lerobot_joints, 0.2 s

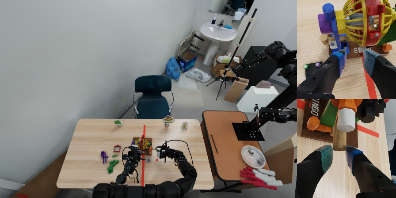R joints 37 41 -69 50 -12 10 41, 350 -128 97, 45 74 -50, 76 -4 64, 15. L joints 0 -11 35 108 -2 26 52, 311 32 162, 75 -14 -65, -19 -98 0, 22. Camera -68 -62 1273, 62 0 -78, -1 -100 -1
{"right_j1.pos": 36.9, "right_j2.pos": 40.7, "right_j3.pos": -69.3, "right_j4.pos": 49.6, "right_j5.pos": -12.1, "right_j6.pos": 9.8, "right_j7.pos": 41.3, "right_grip.pos": 17, "left_j1.pos": -0.1, "left_j2.pos": -11.5, "left_j3.pos": 35.0, "left_j4.pos": 107.9, "left_j5.pos": -1.9, "left_j6.pos": 26.4, "left_j7.pos": 52.2, "left_grip.pos": 24}

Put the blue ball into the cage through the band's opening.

{"right_j1.pos": 36.9, "right_j2.pos": 40.7, "right_j3.pos": -69.3, "right_j4.pos": 49.6, "right_j5.pos": -12.1, "right_j6.pos": 9.8, "right_j7.pos": 41.3, "right_grip.pos": 0, "left_j1.pos": 7.3, "left_j2.pos": -15.1, "left_j3.pos": 30.0, "left_j4.pos": 107.1, "left_j5.pos": -6.5, "left_j6.pos": 22.9, "left_j7.pos": 42.7, "left_grip.pos": 25}
